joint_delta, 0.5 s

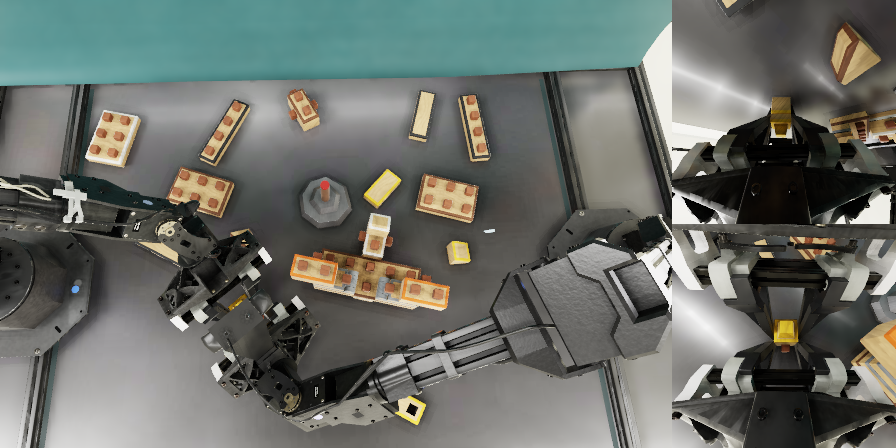R joints 19 46 -17 -53 58 99, -57 112 18, 56 43 -71, 62 -78 1, 30. L joints 8 3 43 -42 38 -89, -41 125 42, -38 -27 -89, 63 -78 -3, 30. Camera -120 -7 704, 29 -2 -96, -3 -100 1

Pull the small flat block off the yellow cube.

R504517505518499493470 L491463478520521463470
